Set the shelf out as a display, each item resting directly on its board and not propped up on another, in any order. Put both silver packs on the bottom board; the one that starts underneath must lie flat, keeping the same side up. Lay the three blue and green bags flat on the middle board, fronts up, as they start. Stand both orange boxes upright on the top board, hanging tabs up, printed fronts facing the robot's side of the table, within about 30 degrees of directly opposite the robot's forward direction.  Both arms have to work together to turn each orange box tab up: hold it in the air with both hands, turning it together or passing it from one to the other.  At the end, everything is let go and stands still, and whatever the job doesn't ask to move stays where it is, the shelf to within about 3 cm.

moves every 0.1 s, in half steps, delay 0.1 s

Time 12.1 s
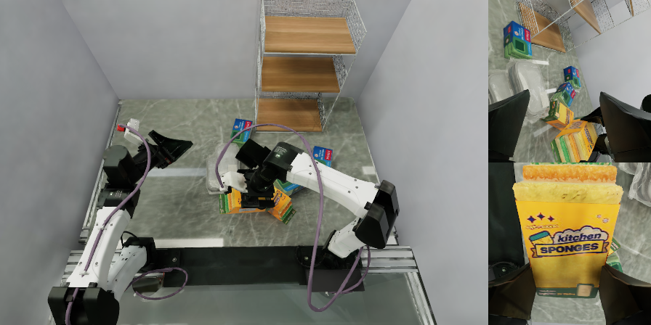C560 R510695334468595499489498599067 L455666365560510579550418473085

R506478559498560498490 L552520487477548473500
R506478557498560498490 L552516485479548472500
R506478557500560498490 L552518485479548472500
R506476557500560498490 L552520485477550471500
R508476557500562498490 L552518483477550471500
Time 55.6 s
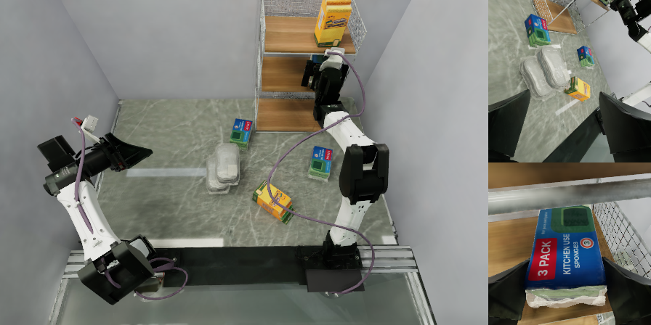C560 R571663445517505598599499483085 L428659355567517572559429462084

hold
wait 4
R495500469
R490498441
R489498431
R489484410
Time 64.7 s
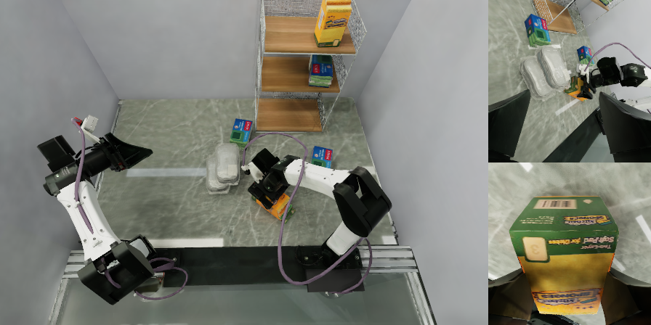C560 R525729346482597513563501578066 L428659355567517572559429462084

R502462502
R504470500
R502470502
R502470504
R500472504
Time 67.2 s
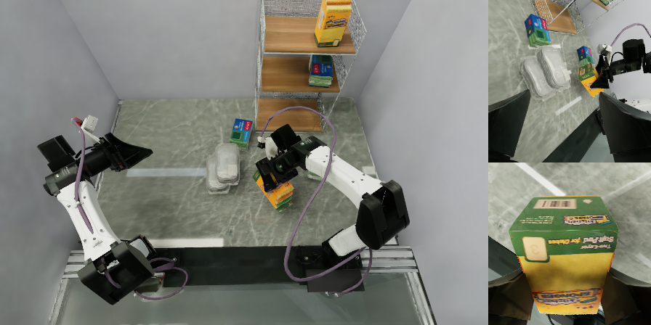C560 R524707351462591516579523557066 L428659355567517572559429462084

R456446534490534557490
R456446534490534557490
R458448534492534557490
R458450532490532557490
R463454530490532557490
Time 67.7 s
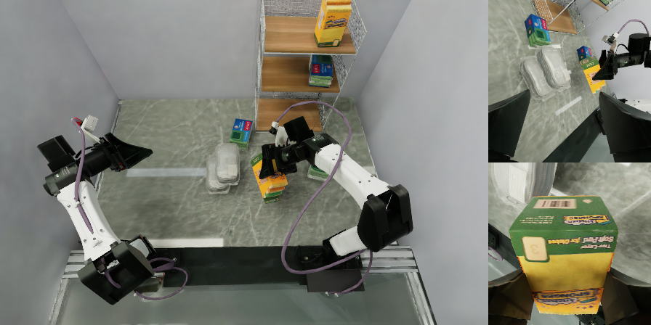C560 R520700357443579522581548535066 L428659355567517572559429462084

R462452532490532557490
R464450532490534557490
R464444534492534557490
R466442537494534560490
R468442537494532556490 L528506501514500505500
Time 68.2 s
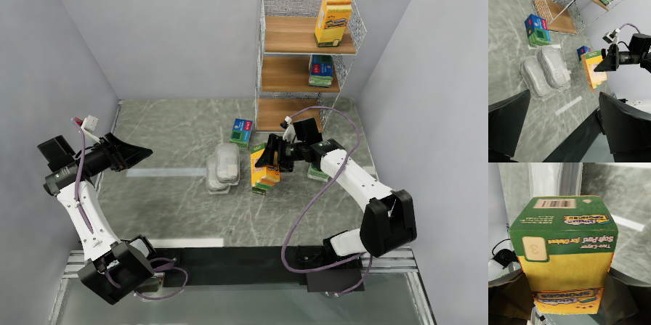C560 R515694363431564532571570512066 L428659355567517572559429462084

R470442535496530554490 L556516502527500511500
R475446530499522546490 L564518503531498513500
R477448530499522544490 L565504511539494514500
R479446530499524544490 L557496528545488515500
R483452526502522540490 L547504533537486510500
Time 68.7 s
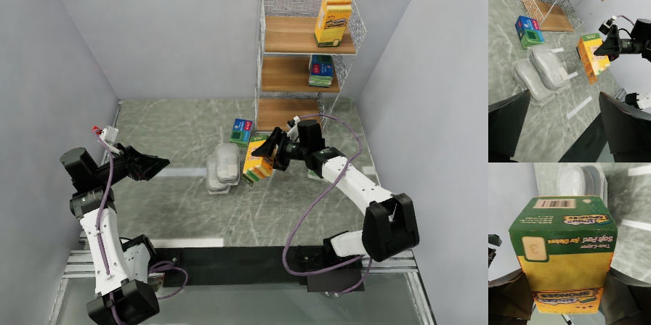C560 R511689368425550543553585495066 L441663351570511571562440449084

R483450526502522540490 L551506531539482510500
R485448531502526540490 L551498535545478511500
R487450529504524537490 L543500533543478511500
R487450529504526537490 L549502533545478509500
R483448528504526539490 L544500539549474511500
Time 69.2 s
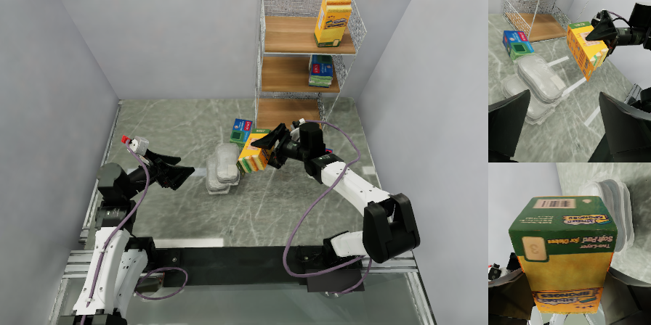C560 R510685373424538553535592482066 L457668351573502569562456435084

R485448525504524537490 L536500538547472509500
R487446527504526539490 L545496533551474511500
R489448529504528539490 L542492539553472510500
R489454527504526537490 L536492538550472507500
R489454527502528536490 L545490535550476507500
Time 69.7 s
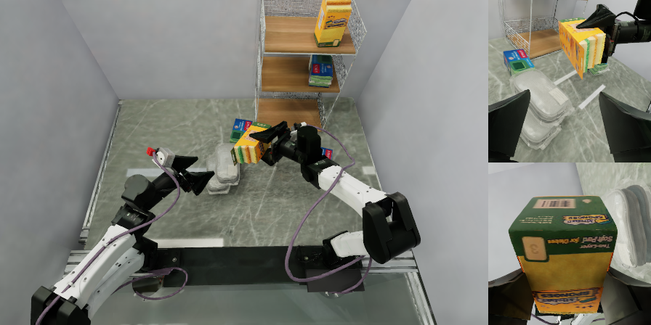C560 R507680377427527563515596475066 L471674352572493569566476429084

R491456529502528538490 L542480537554474504500
R493462529500526534490 L539470532552476501500
R495470528501524530490 L531460533543480496500
R500476524501520526490 L514446540535480492500
R500478518504518523490 L506430539530482487500
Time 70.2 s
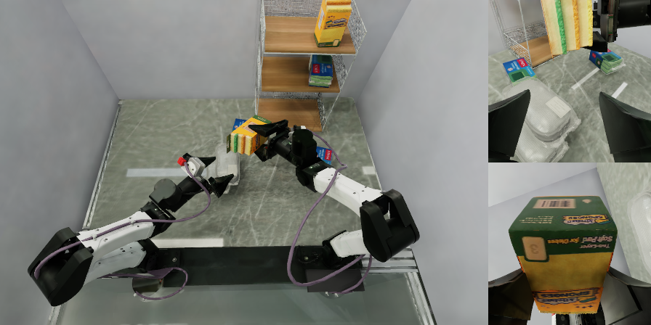C560 R504674381434518573495596472066 L483681356571489570570495428084

R499480514504514521490 L510432535524486486500
R499484510504512517490 L513434530522490486500
R499488510505510515490 L511440525517492488500
R501490508505508513490 L510448521515492490500
R499490508505506511490 L510450521513492489500
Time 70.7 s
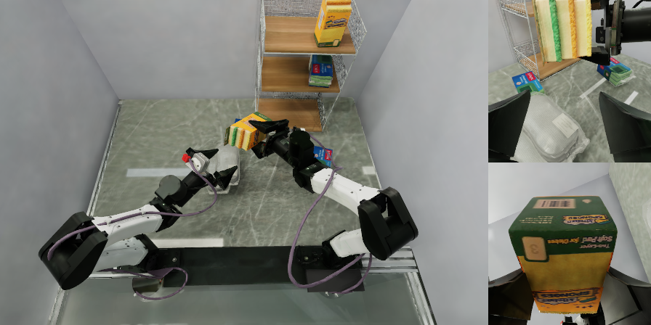C560 R504672383438514577485595471066 L486678361568483571572499431084

R499490506505506511490 L510452519513494489500
R498490504505506511490 L510458521511494491500
R498490502507504509490 L504460517511494491500
R498490502507502509490 L501460512511494491500
R500492502507502507490 L499462508511494489500
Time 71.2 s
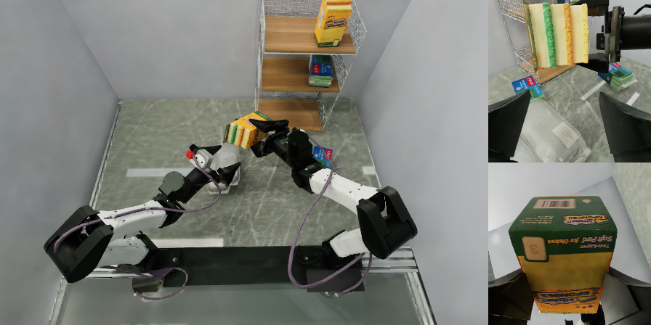C560 R504671384440513579481594470066 L488676363568482571572500431084

R500494502508502505490 L497462508511494491500
R500494500506500505490 L497464508509494491500
R500492498506500505490 L497466508509494491500
R498492498 L497468506509494491500
R498494498 L498476504507496493500
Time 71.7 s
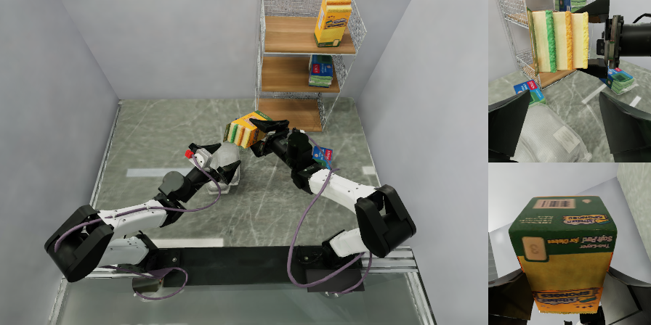C560 R504671385441510580479594472066 L488674364567479571573500432084

L500488502
L500496502
hold
R500504500 L502506500
R502504500 L500506500
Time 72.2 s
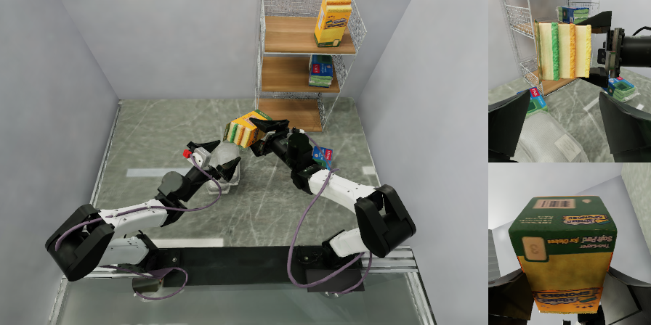C560 R503670384441508580478594474066 L488671364565475572574500433084

L500506500
R500504500
R500504500
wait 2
L513500511
L526500525498498502500
L536494536
L542488539500496498500
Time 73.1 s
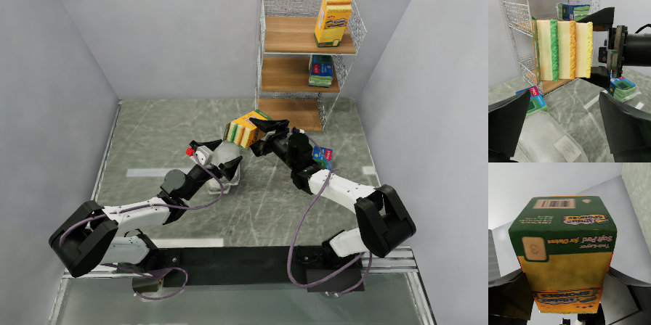C560 R503670384441508580478594474066 L490672367565477572574500433084

L538484538
L534484538
L521484528
L518480524
L514482520
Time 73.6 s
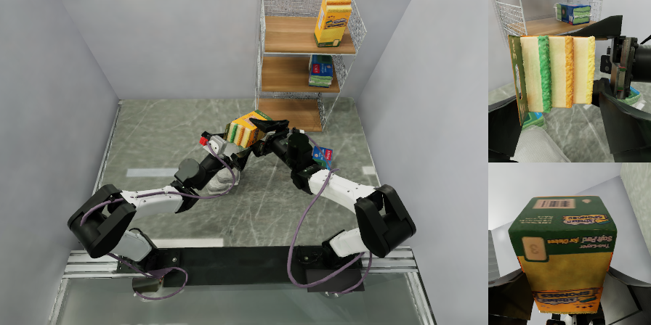C560 R503670384441509580478594473066 L497671374565477573575500434084

L514484520
L512490519
L510494515
L508494515
L508494517
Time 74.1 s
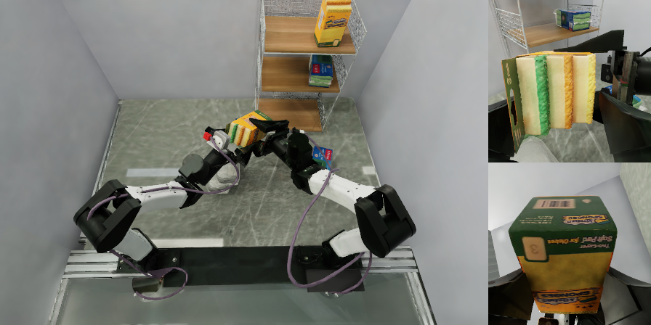C560 R503670384441509580478594473066 L500669377564476573575500434084

L508496517
L505500513
L501504508
L499506506498498502466
L499504506498498502466
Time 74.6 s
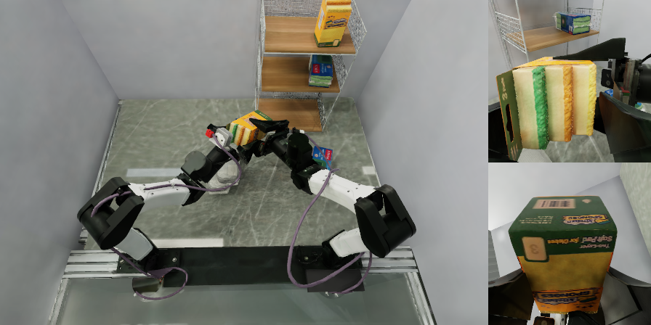C560 R503670384441509580478594473066 L502667378564475572575500434080

L499504506498498502474
L500504504498498502487
L500504504498498502487
L500504504498498502487
L498504504
L498504504
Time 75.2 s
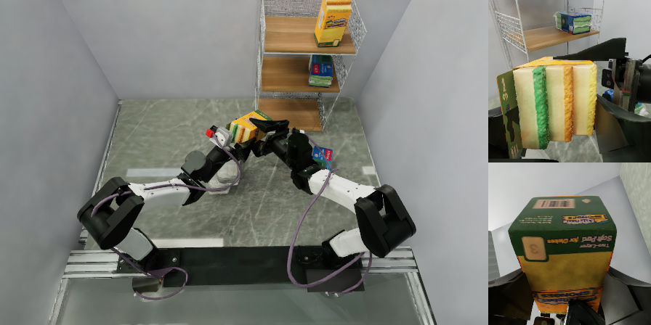C560 R503670385441509580478594473067 L502667378564475573575500434063

L498504502
L500504502
L498504502
L498504502
L498504502
L498504502
L498504502
L498504502
L498504502
L498504502
L498504502
R500498500500500498519
R500500500500500498519
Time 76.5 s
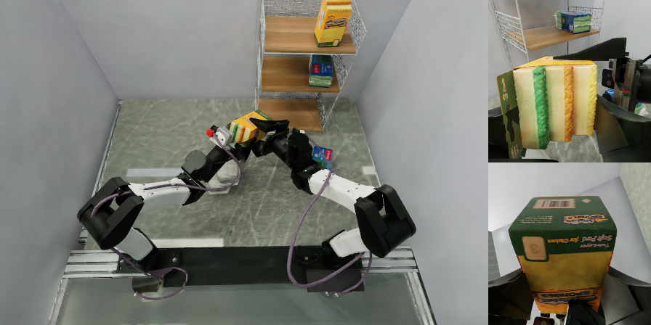C560 R504670385441509580478594473068 L502667379564475573575500434063

R500498500500500498517
L503492494
L505486492504506496490
L505486492504506496490
L505486492504506496490
R519496476 L505486492504504496490
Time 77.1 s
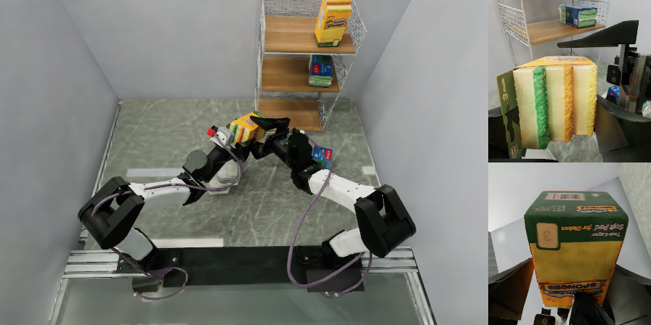C560 R504671385441510580478594473085 L501670380562478575577499436063

R537494454 L505488492504504496490
R542494444 L503488494504504496490
R548518443506500505500 L500488496
R546546448508498505500 L500494496
R538558464506500505500
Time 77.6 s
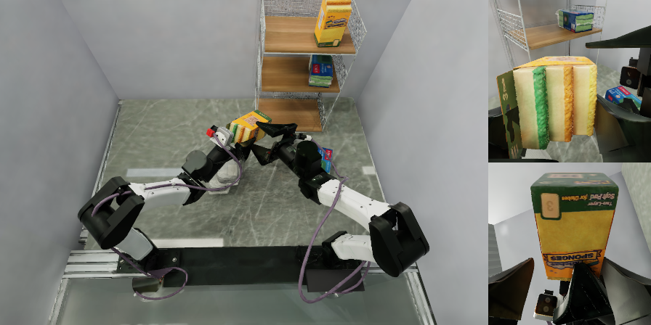C560 R509670376440507580478594475085 L502668379563476574576500435063

R538554468511500509500 L502502502491504509490
R533532469521500514500 L499504506482508516490
R535530469524498517500 L501504506476510520490
R526516481547500475500 L499496508469512523490
R515490490573500437500 L499500510461512528490
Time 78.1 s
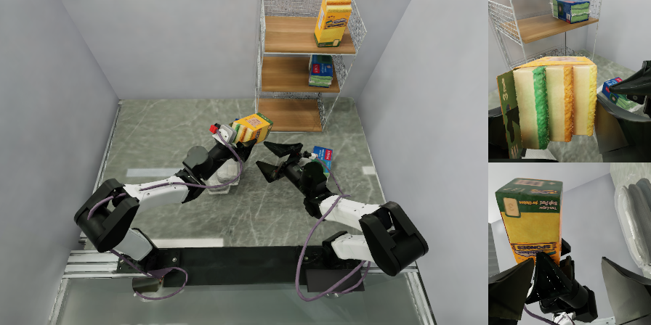C560 R515685369440506580478595476085 L503668379568484572573501432063

R507466493599500404500 L499516510454514533490
R506470497609502385500 L499528506448516537490
R506484505608506370500 L496540502446516541490
R503500508605510364500 L494546499441518542490
R505512509603512360500 L494550497441518542490
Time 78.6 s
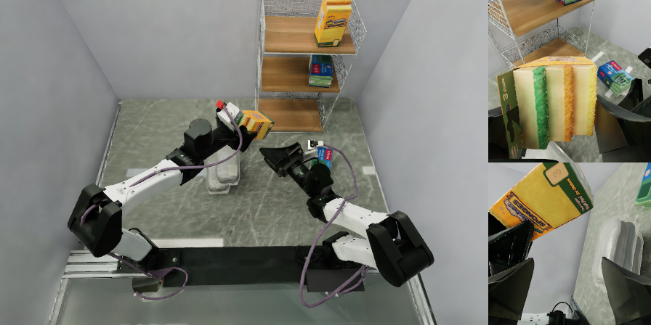C560 R516681368439495579531590530085 L504664382574509567567498426063

R507518509601514358500 L492564497439518544490
R513518513603518358500 L489572493439518548490
R516512518605518360500 L487568491439518548490
R513504528577516397500 L483556486447516541490
R510498535549516435500 L480550480456514534490
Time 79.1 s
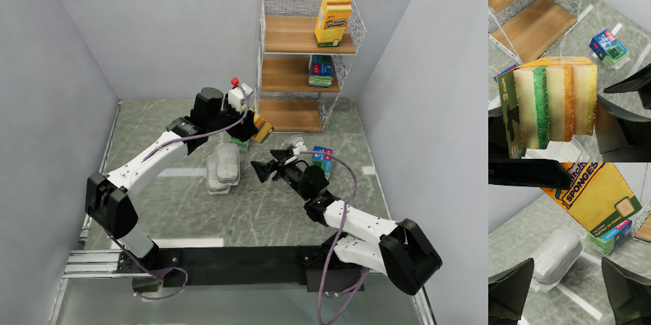C560 R515683366436496577576513564085 L506665386575541553561490421063

R506494537526514466500 L476548475463510528490
R499498532512510483500 L480540478469508525490
R495496526507506493500 L484530484474508519490
R494488523504504500500 L483524488478506518490
R496484520504504502500 L485524490469510523490
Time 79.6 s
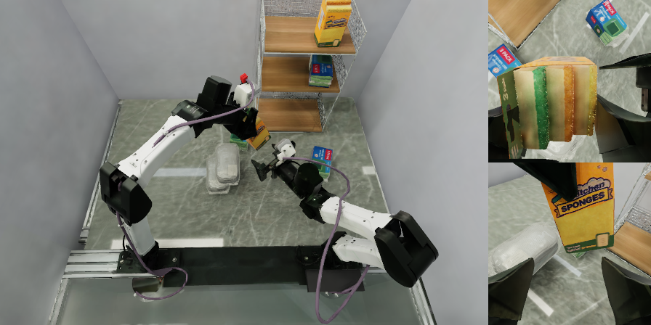C560 R515684371438499579578486561085 L505669385571558541558485420063

R498482516506504505500 L485522494461512530490
R501482512506504505500 L485522492465512527490
R501486510504504504500 L476536479470508521490
R501486510503504506500 L466544460474504517490
R501486510503504506500 L471526465481504512490
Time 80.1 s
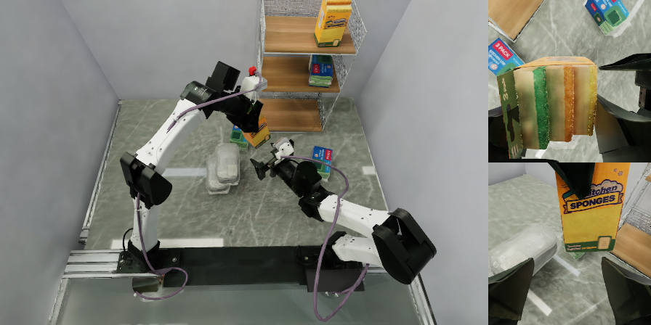C560 R514684372438500579578485561085 L506670388566568531556482419063

R501486510503504506500 L478518476487502509490
R501486506504504504500 L482512480489502507490
R502490504 L485508486492502503490
R502494502 L489504491
L494500495
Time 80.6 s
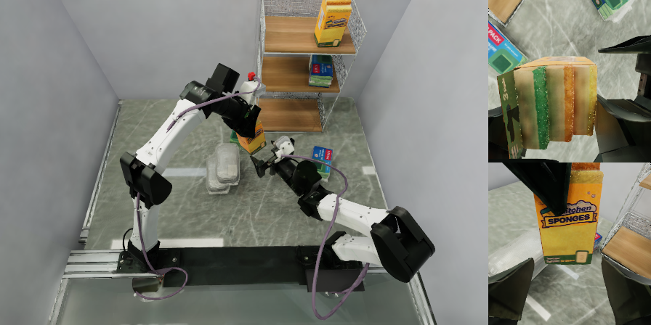C560 R514682373440496580579485559085 L504672385564572526556479420063

hold
hold
hold
hold
L502496500
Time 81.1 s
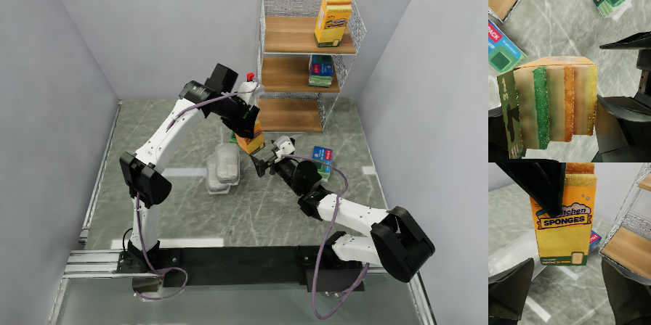C560 R514682373440496580579485559085 L503673384564573524556478420063

L502494500
L502494500
L502494500
L502494500
R485502510 L502494500
R472502521 L502494500
R462502534 L502496500
R464498536
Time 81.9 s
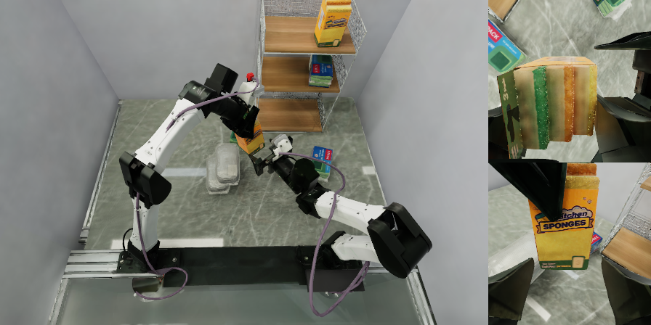C560 R512682375440498580579485559085 L503673384564573525556478420063

R470492533
R479486526
R484494518501500506500
R488500515501500506500
R489506513499498506500
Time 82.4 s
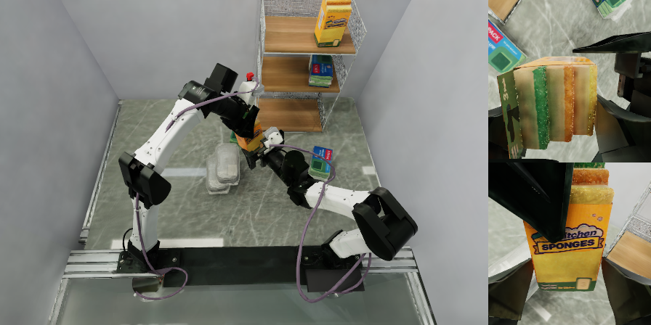C560 R507683381440498580579485559085 L503672384564573525556478420063

R491506511499498506500
R491504511501498506500
R489502511501498506500
R489500509501498506500
R493496505501498506500
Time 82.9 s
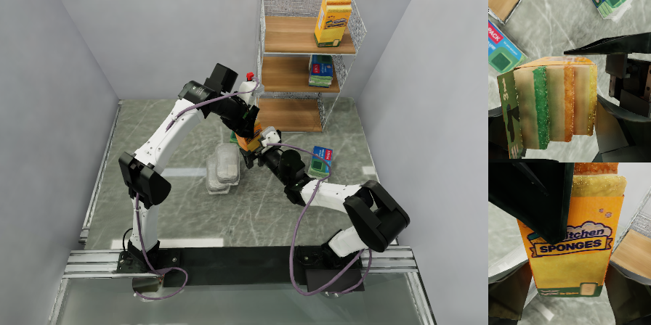C560 R505686383440499580579487560085 L503672384564572525556478420063

R496492502503498506500
R498490500504498504500
R498494500
R498496500502498502466
R498498498502498502466
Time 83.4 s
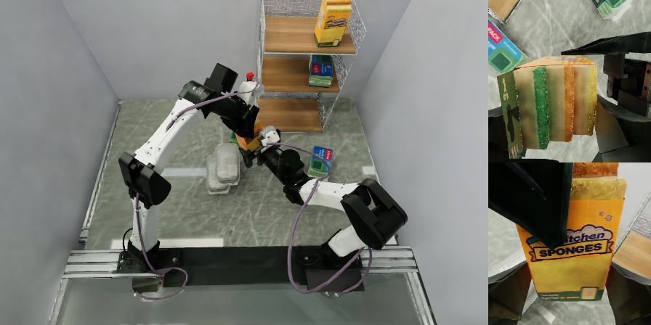C560 R504685383440498580579488560080 L503672384564572525556478420063

R498500498500498502475
R498500498500498502484
R496500498500498502485
R496500496500496500485
R496500496
hold
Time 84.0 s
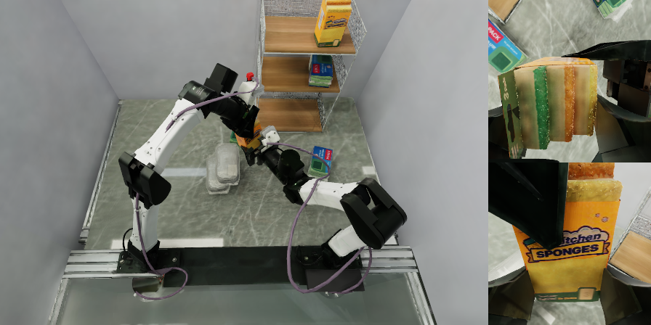C560 R505685384440497580580488559066 L503672384564573525556479420063

R496500496
R496500496
R498500496
hold
hold
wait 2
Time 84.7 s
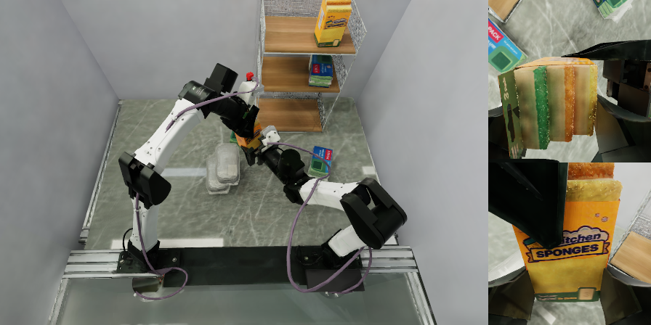C560 R505685384440497580579488560066 L503672384564573525556478420063

L500500500500500500522
L500500500500500500522
L500500500500500500519
R508500505500506500490
R510500505500508500490
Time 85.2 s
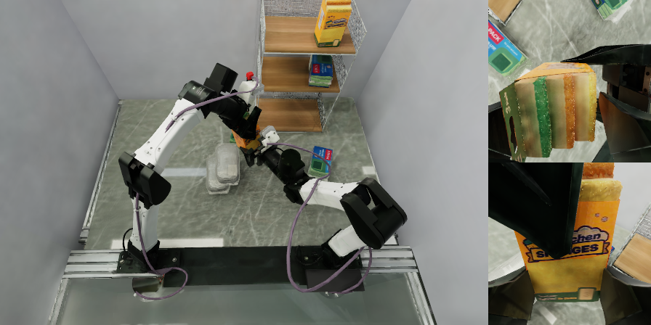C560 R503685383437497577577488563066 L503672385564572526556478420083

R510500505500508500490
R510500505500508500490
R508500505500506500490 L479480490
R506500503 L460460482
L444442474
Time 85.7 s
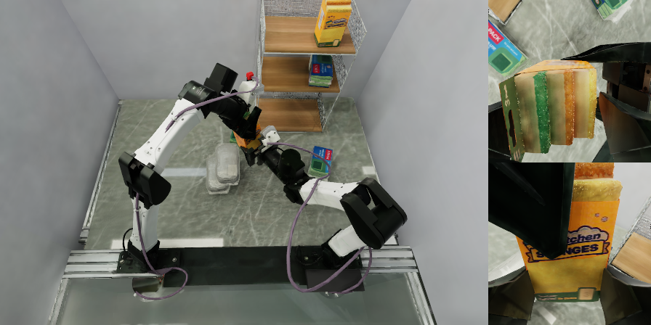C560 R504685384438497579578488561066 L503672384564572525556478420083

R515476512502506502490 L431432471502496496500
R526450523504512504490 L423432470503492490500
R537428534504516504490 L421444464501492488500
R529434533504514504490 L445468472497494492500
R530428539503514506490 L450488481497490488500
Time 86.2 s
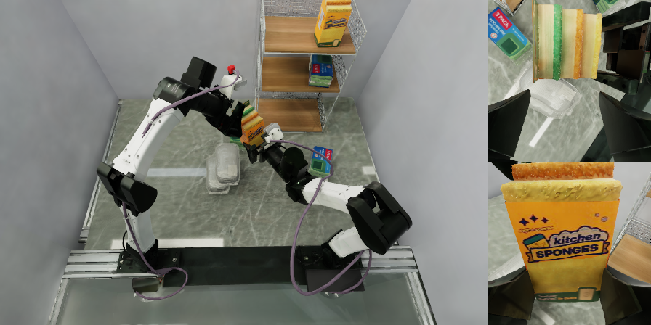C560 R507680385442494582582488557066 L490661379566569529558478422083

R530434539502514504490 L452506483496488483500
R535430546500516504490 L438516479492482479500
R528438537500514504490 L453492491500484480500
R531432535501514506490 L458478496504484476500
R531434535500514504490 L461480492505484474500
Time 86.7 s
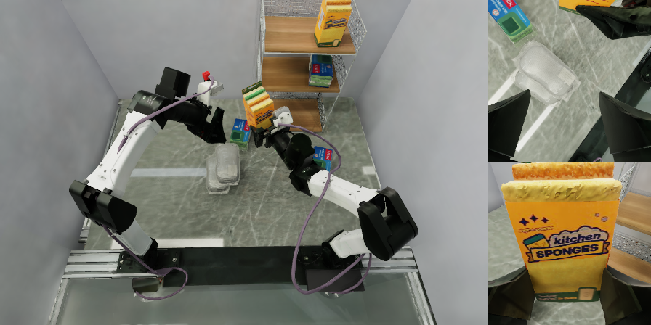C560 R513667392451490586587490548066 L479661374568565533562471427083

R538424542501516506490 L447498486499480472500
R532434536502514504490 L456498493496482477500
R533432534501514506490 L458488494500484476500
R533432534502514504490 L458488494501484474500
R538422542501516506490 L443500486497482472500
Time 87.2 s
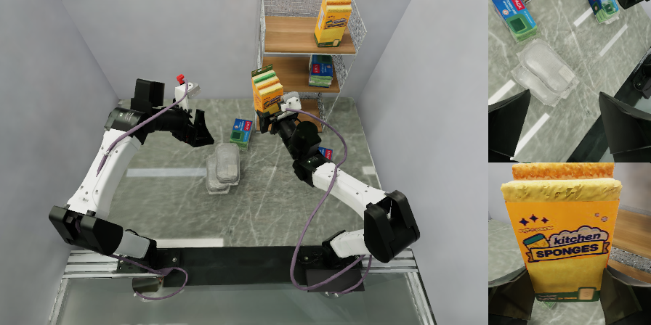C560 R519656397459486590591491540066 L469660370572555541565465433083

R532434536502514504490 L455498489496484477500
R532438536500514504490 L459490490499486476500
R532446538498514504490 L459492488499486474500
R535438546498516504490 L443502484495484471500
R530452541498514504490 L453500489494486477500
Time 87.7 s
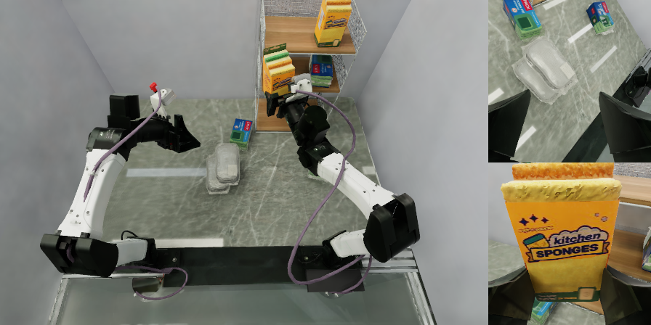C560 R526641402468481593595494531066 L458660366574545550568456441083

R528458543496514504490 L459494488497488476500
R527462545494514503490 L457496485497488474500
R535448554496518504490 L442504480495484471500
R530460543496514504490 L453502485494488477500
R529460545496514504490 L457496484497490476500
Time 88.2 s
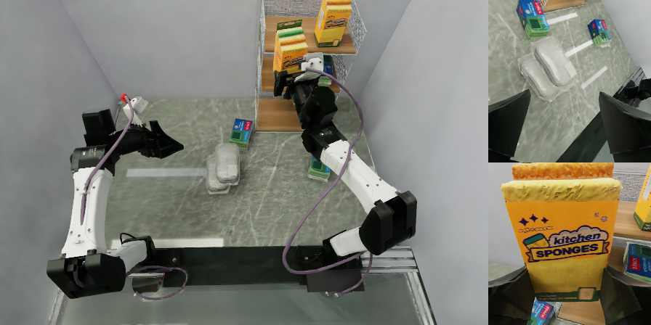C560 R532627409478476595598497521066 L446660362572536560568447450083

R529462549494514501490 L454498481495490473500
R534452560496516504490 L440504478493486469500
R530460576496514502490 L428502472494482465500
R523476589494512501490 L431502467494484463500
R513494588492508501490 L441504468494488465500
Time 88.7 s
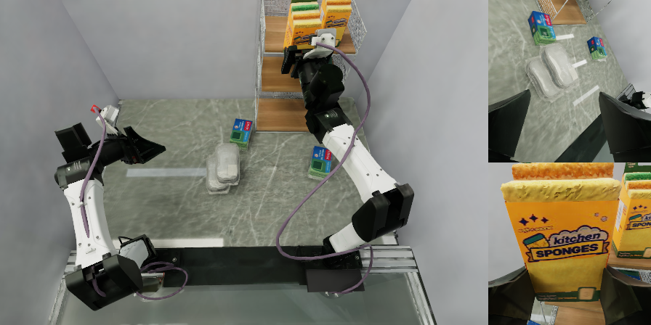C560 R538615417488473595599500512066 L434659359567525570567439457083

R500516595490504499490 L468504475493498473500
R494528598490502499490 L496506483494506479500
R492524600492500499490 L507508491492508483500
R493522582494498497490 L504508496491506487500
R495526570494498497490 L502510498491504489500
